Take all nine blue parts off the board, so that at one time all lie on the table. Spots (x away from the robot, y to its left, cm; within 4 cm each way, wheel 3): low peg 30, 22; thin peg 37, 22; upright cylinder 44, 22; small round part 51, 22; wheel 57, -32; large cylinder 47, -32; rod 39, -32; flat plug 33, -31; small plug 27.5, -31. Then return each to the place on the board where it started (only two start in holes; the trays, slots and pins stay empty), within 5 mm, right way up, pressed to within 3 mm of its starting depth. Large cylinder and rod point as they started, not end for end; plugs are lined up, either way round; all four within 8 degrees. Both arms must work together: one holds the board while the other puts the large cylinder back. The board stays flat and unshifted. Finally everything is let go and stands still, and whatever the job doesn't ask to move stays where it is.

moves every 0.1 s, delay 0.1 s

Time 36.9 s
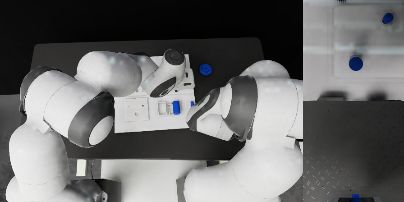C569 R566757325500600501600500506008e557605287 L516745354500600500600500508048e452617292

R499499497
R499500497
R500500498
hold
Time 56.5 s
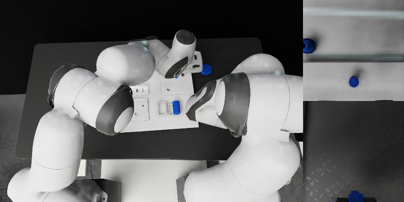C569 R564757335500600500599500515011e555606290 L526748376500600500600500507034e461631301

R499498498
R500498499
R500498498
R500498499
R500498498
R500498498
R499498498
R499498498
R500498499
R500498498
R499498498
R499498498
R499498498
R500498499
R500499499
hold
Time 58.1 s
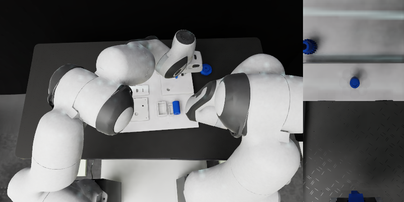C569 R564756335500600500599500515011e555606289 L526747376500600500600500508034e461631301

hold
R500505500 L499507502
R500510500500501500490 L499514506
R500510500 L499514506
R500512501 L500519508
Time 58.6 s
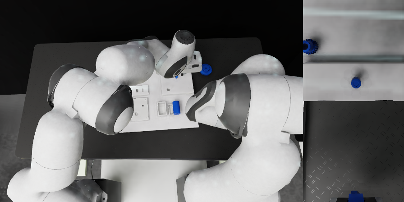C569 R564756335500600500599500515011e555606289 L525748376499600500600501508034e461631302

R501514501 L501523509
R501515502 L503525509
R501516502 L504523510
R502516502 L506521511
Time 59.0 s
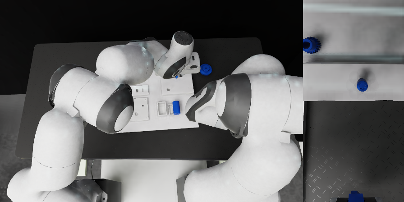C569 R564757334499600500599501514011e556606289 L523751375498600498600502509034e461632303

R502516503 L507520512
R502515503 L508520513502502498500
R501515504 L508521512502502498500
R501515504 L508522512502502498500
